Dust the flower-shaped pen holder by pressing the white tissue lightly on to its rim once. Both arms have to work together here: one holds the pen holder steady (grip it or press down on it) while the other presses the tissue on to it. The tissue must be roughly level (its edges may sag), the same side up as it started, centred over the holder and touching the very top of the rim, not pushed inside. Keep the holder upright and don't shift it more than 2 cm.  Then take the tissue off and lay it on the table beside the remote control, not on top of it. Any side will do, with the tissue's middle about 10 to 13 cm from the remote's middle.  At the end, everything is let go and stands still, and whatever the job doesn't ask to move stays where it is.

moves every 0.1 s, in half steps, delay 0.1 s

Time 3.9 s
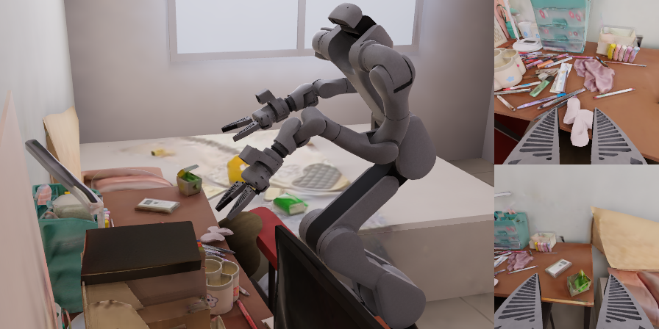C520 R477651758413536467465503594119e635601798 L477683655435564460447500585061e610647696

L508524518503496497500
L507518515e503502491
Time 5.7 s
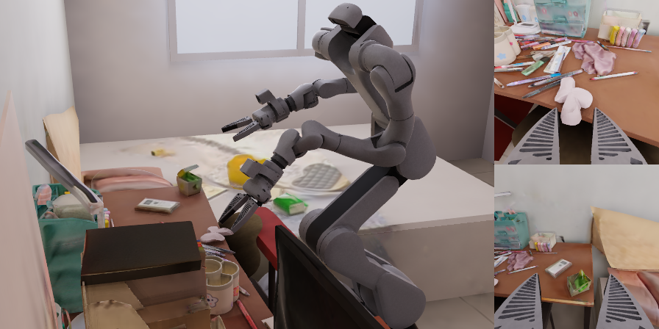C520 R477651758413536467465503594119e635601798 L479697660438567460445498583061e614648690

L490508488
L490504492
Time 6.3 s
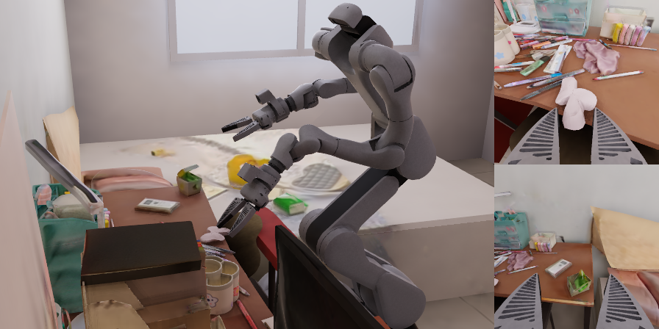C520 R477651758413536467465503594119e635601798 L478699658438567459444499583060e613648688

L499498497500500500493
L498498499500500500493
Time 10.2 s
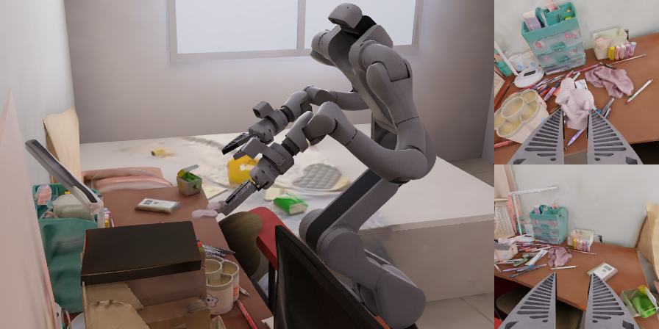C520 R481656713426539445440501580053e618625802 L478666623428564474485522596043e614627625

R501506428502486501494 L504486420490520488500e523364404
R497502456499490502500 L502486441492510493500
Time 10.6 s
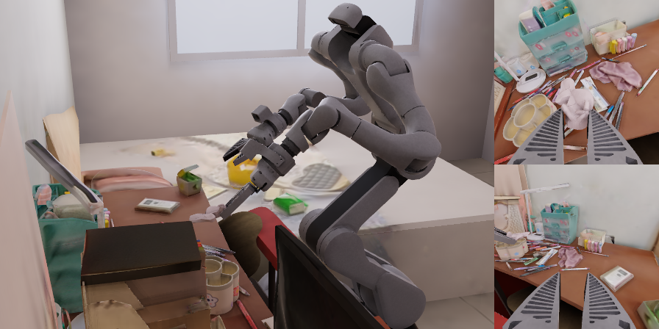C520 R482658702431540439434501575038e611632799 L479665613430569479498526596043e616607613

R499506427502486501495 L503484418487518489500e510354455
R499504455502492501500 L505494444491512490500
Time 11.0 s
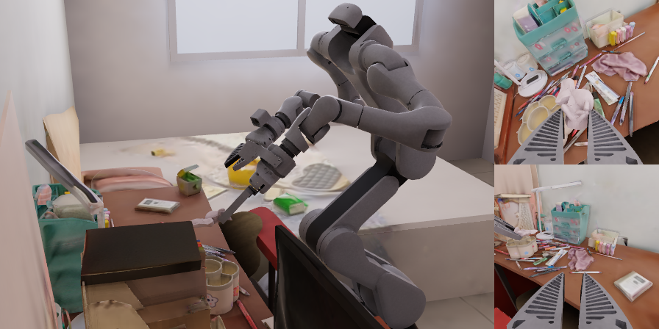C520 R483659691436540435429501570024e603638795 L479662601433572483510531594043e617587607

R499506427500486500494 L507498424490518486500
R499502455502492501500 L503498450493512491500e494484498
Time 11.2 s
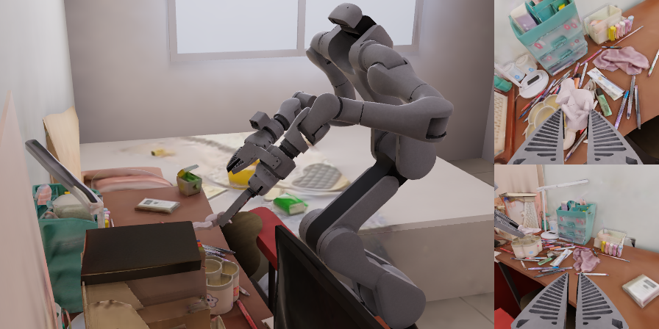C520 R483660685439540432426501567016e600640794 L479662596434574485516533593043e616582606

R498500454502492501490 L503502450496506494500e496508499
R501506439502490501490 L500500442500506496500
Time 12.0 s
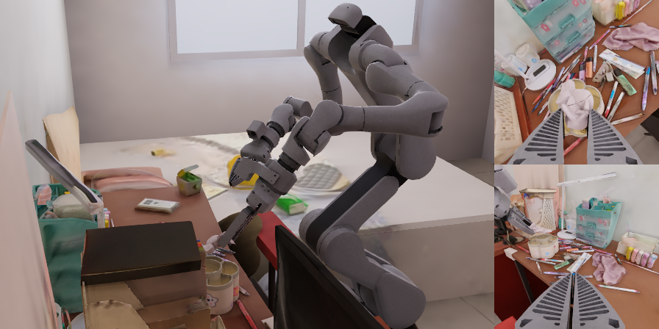C520 R484663661450542424417500555002e584647782 L482668572441580489527532591043e611580605

R502500449500490500500 L489478472e500534500
R505506434501488498500
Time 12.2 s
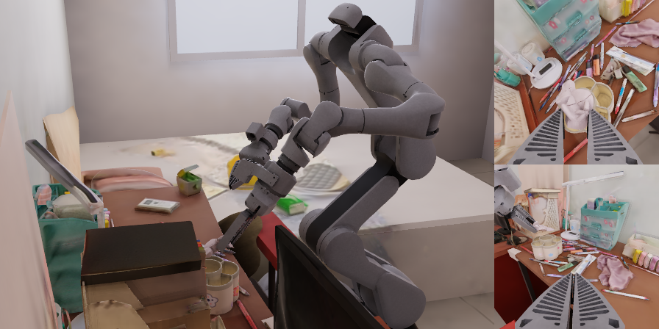C520 R484663658451542423416500554002e582647780 L481665568440579488526534590043e610581605

R505506423500486500500 L501504503
R501500451500490500500
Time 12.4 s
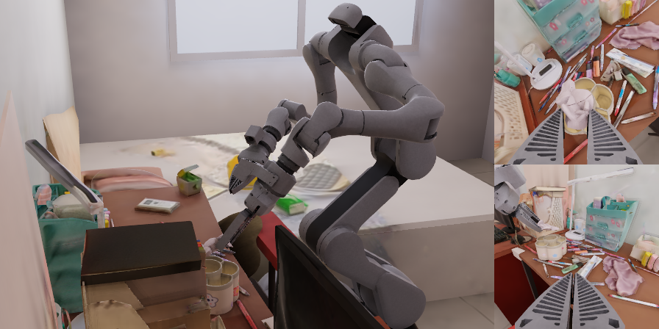C520 R485665650456543421413500549002e577648776 L481665569440579488526533591043e611583605

R499498451500490500500 Le501528503
R503506435500488500500 Le501532503
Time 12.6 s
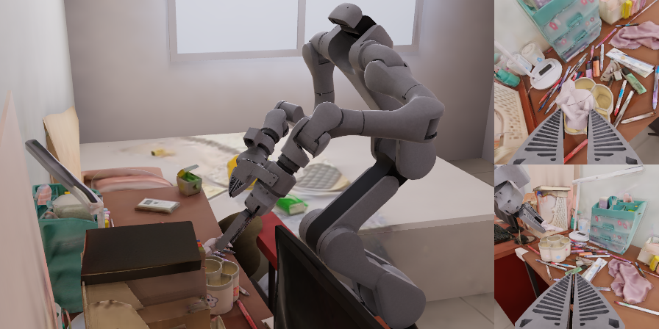C520 R485665647457543420412500547002e574648774 L481665568440579488526534591043e611584605

R505506423500486500500 L497504508
R502498449500490500500
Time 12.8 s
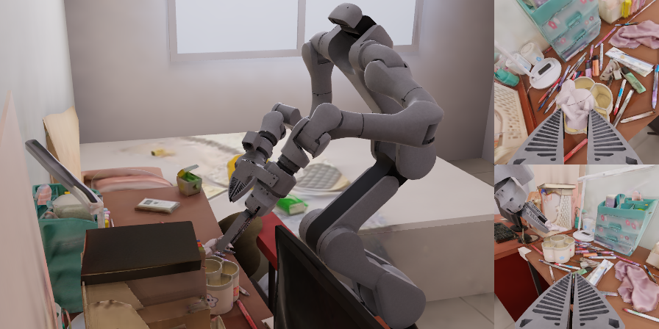C520 R485667639462544418409500542002e570648770 L481666569440579488526533591043e611586605

R500496449500490500500
R503506433500488500500 Le500526504
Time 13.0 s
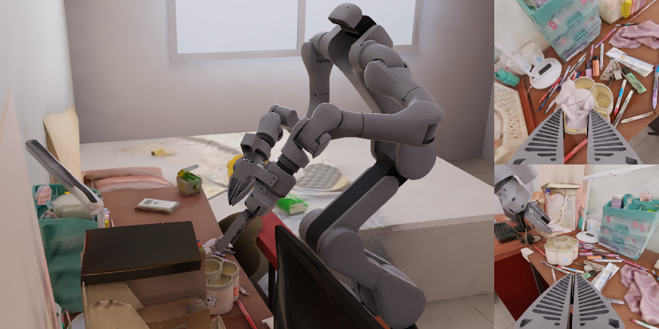C520 R485667635464544418408500540002e566648766 L481666569440579488526533591043e611587605

R501504422500486500500 Le500528504
R499498451500490500500 L500502506
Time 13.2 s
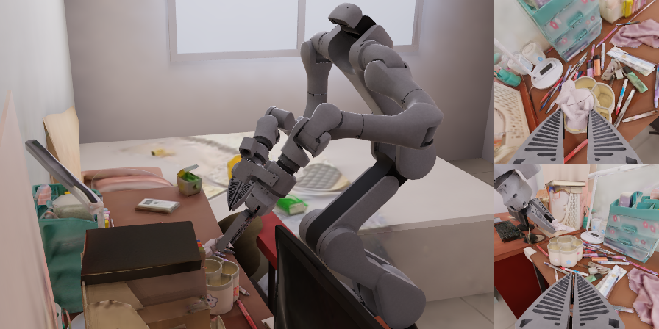C520 R485669628468545416407500536002e562647763 L481666569440579488526533591043e611588606

R497496450
R501504434
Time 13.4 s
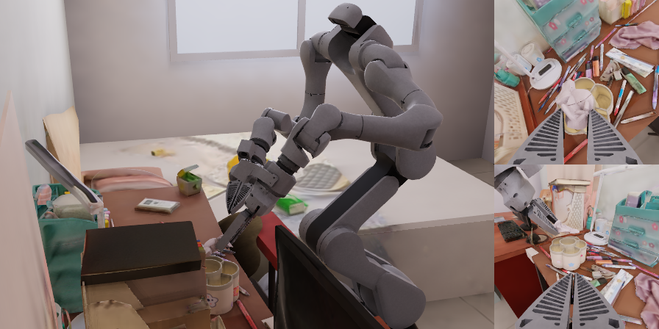C520 R484669624470545416406500534002e560646759 L481665569440579488526533591043e611589606

R499504421
R500498449
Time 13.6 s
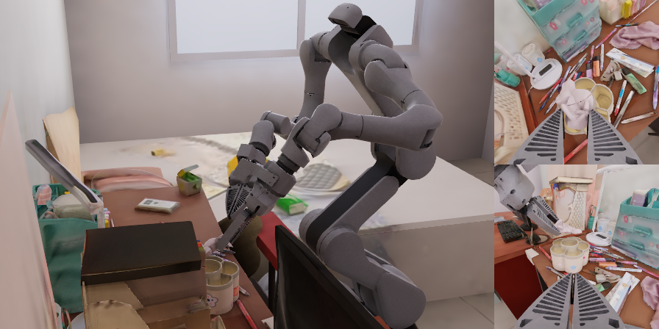C520 R484671616470545416406500534002e559644755 L481665569440579488526533591043e611589606

R499498451 Le499518504
R496506437 Le499520504
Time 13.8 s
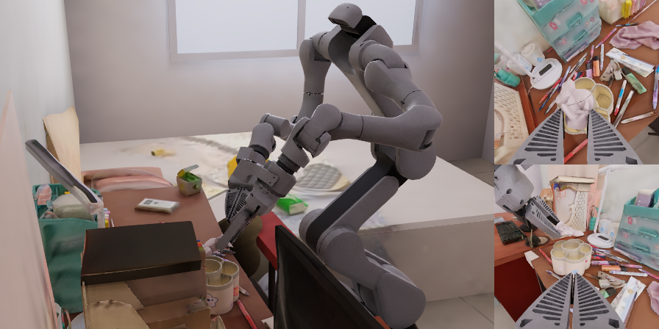C520 R484671612470545416406500534002e558642751 L481665568440579487526534591043e611590606

R497506422 L499502504
R500498449e468484476 L499498497
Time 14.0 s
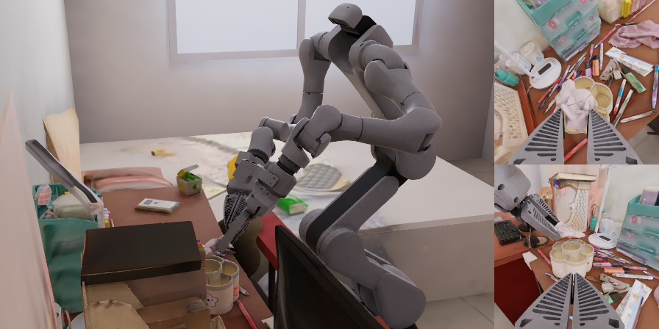C520 R483673605469545416406500534002e556640747 L481666569440579488526533591043e611592606

R500496449e463484478 L499496497
R485508441 L499498497
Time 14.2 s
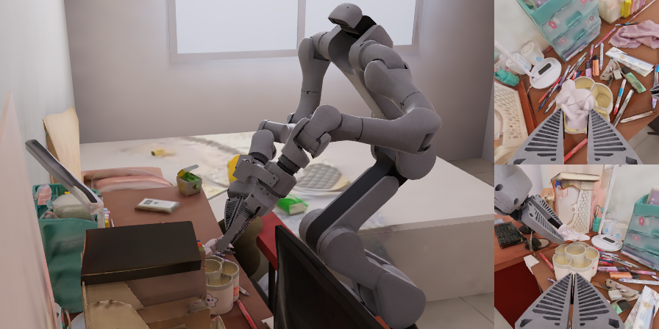C520 R484673602470545416406501534002e554638745 L481666569440579488526533591043e611592606

R489506430
R497498450
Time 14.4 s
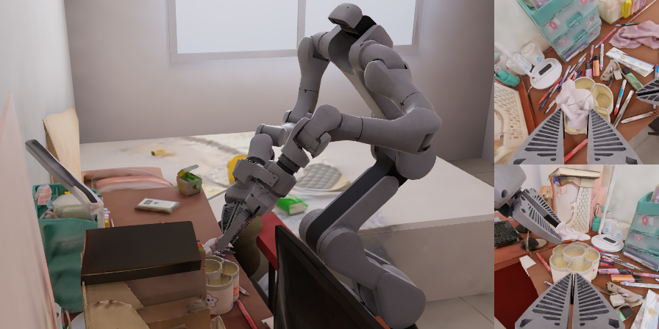C520 R482675596470545416406500534002e551636741 L481665569440579488526533591043e611592606

R496494458e470478478
R496500460e465476481
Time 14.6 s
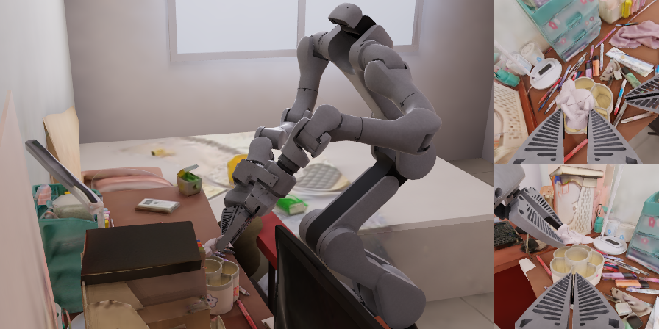C520 R483675591470545416406501534002e549633737 L481665569440579488526533591042e610592606

R485498467 Le499512502
R491496471 Le499514502
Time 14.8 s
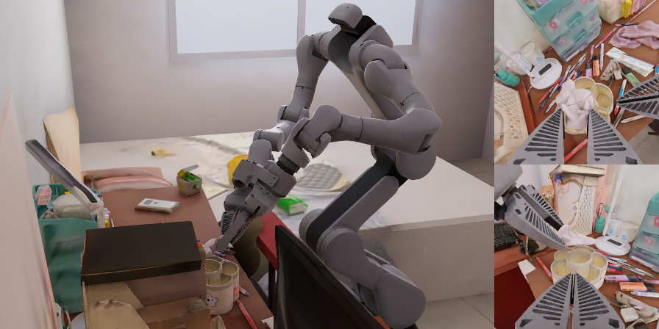C520 R481676587470545416406500534002e546630735 L481665568440579488526534591042e610593606

R497496473 L499502504
R498498478e478484490
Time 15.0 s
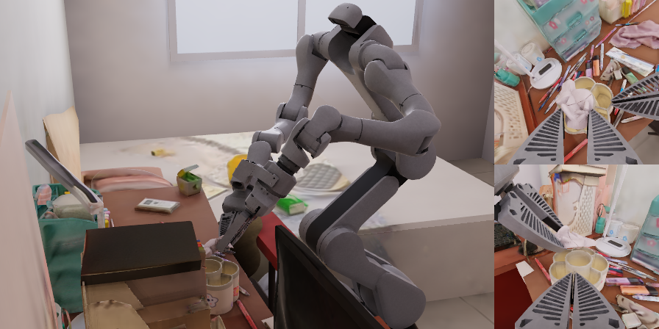C520 R481677585470545416406500534002e545628733 L481666569440579488526533591042e610593606

R495496483e474488495
R486496491
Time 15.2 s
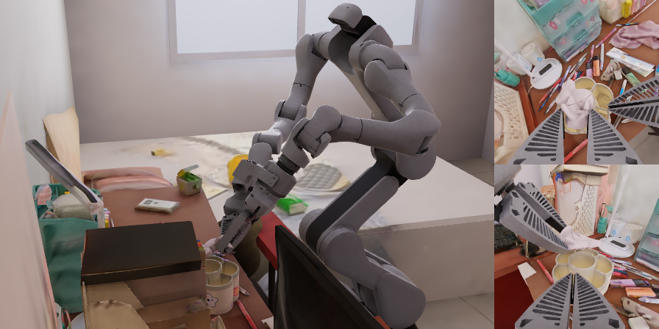C520 R482677583470545416406501534002e543626732 L481665569440579488526533591042e610593606

R493498491
R500498487
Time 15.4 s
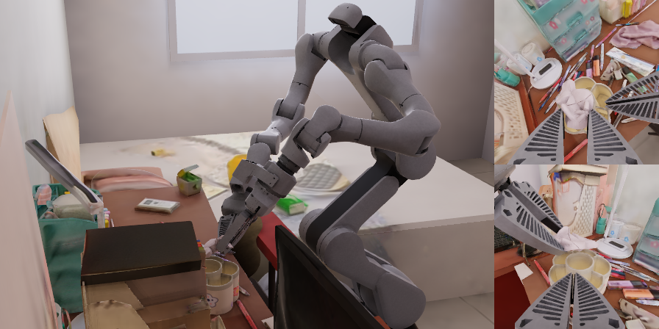C520 R481677583470545416406500534002e542625731 L481666569440579488526533591042e610594606

R500496487
R500496487e480490497
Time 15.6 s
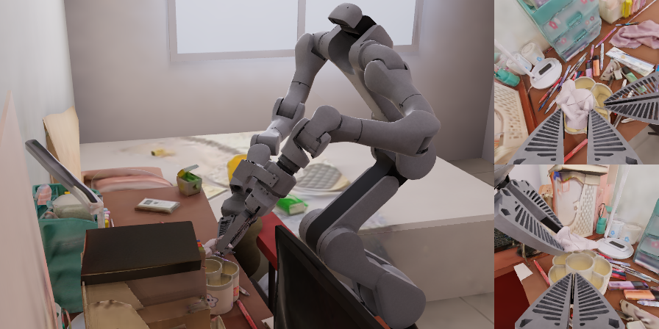C520 R481677582470545416406500534002e542624731 L481666569440579488526533591042e610594607

R499496491e480494501
R483494500
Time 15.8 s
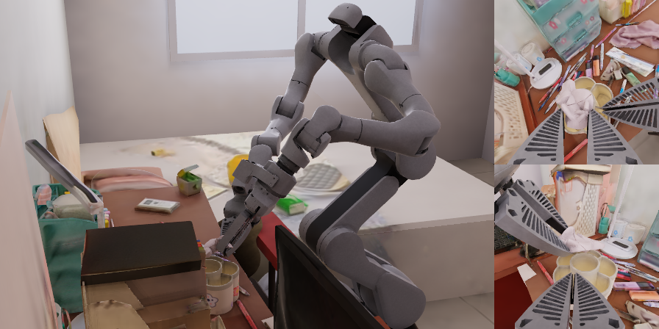C520 R482677580471545415406501533002e540624730 L481666569440579488526533591042e610594607

R494496500
hold
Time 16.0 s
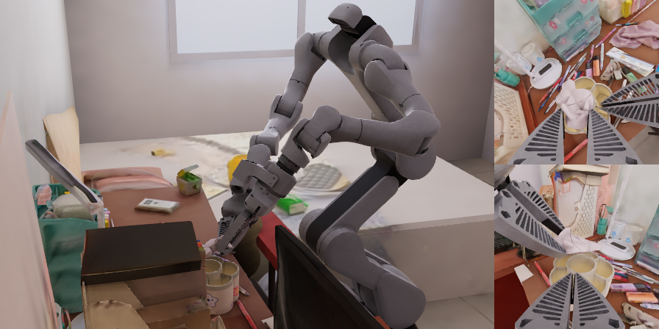C520 R481677580470544416406500533002e539623730 L481666569440579488526533591042e610594607

hold
hold
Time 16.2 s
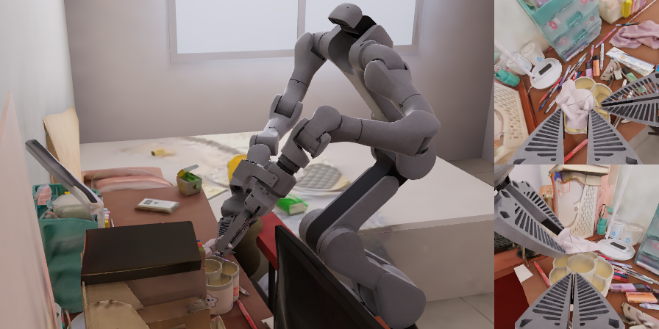C520 R481677580470544416406500534002e539623730 L481666569440579488526533591042e610594607

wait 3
R502504501
R503508499
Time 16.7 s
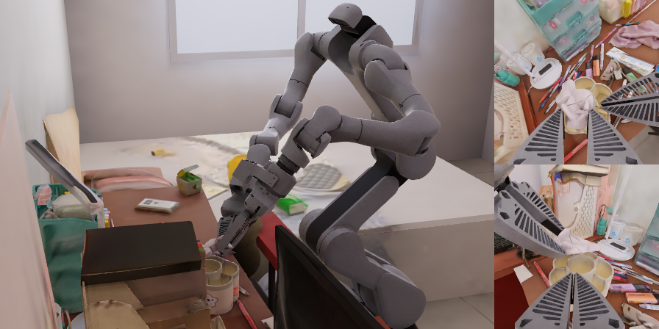C520 R481677580470544416406500534002e539623730 L481666569440579488526533591042e610594607

R503508499498498499500
R505506498e487502506
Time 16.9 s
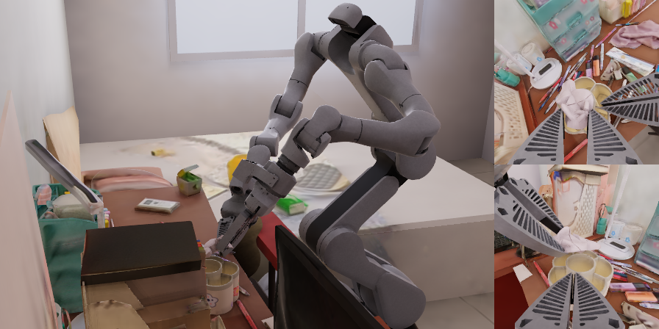C520 R481678580470544415406500534002e539623730 L481666569440579488526533591042e610594607

R504508500e487502506
R490504503
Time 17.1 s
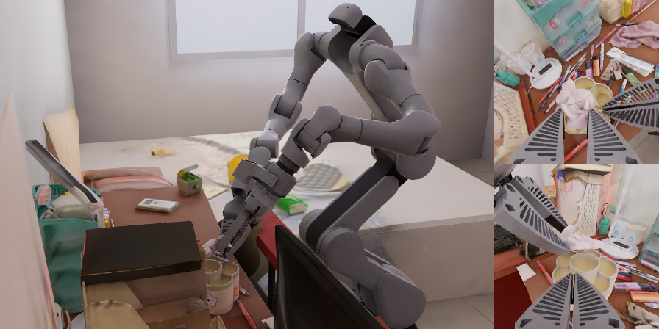C520 R482679580471544415405501533002e538623731 L481666569440579488526533591042e610594607

R497506501
R500508500
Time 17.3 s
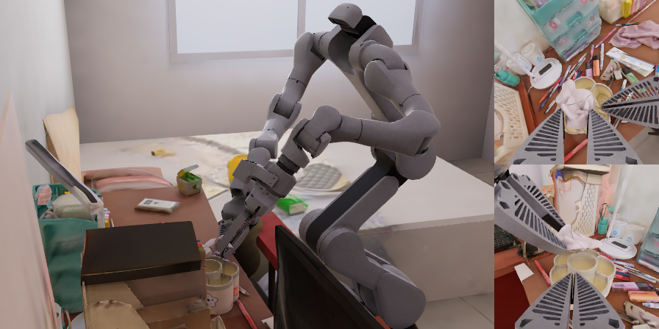C520 R481679581471544415406501533002e538623731 L481666569440579488526533591042e610594607

R503506499
R505504498
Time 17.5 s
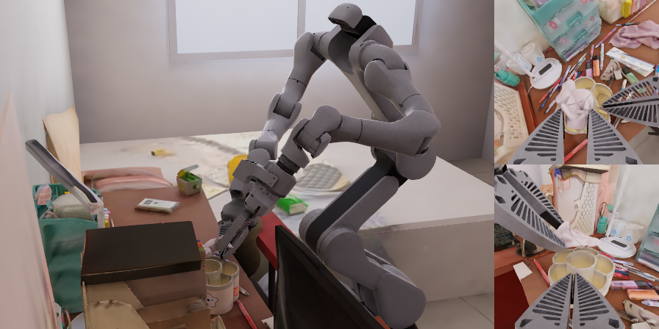C520 R481680581470544415406501533002e538623731 L481666569440579488526533591042e610594607

R505504498e489498502
R503504497e486496503
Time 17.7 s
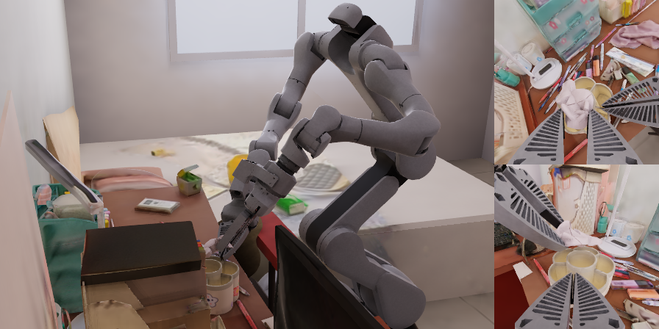C520 R482681580471544415406501533002e538623731 L481666569440579488526533591042e610594607

R491504501
R500500500
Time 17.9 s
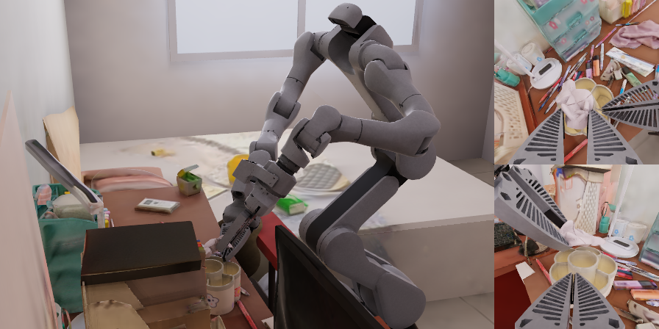C520 R481681580471543415406501533002e537623731 L481666569440579488526533591042e610594607

R500500500
hold
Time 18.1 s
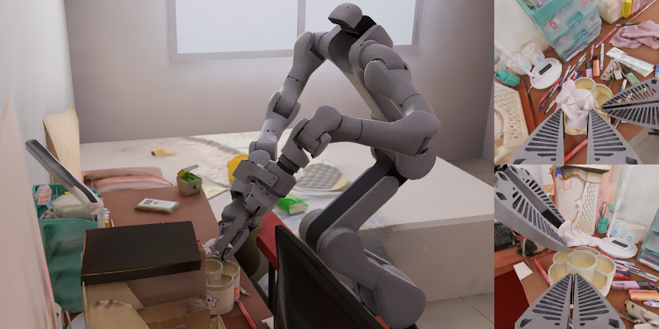C520 R481680580470543415406500533002e536623731 L481666569440579488526533591042e610594607

hold
R502504501
R502508501
R500506500
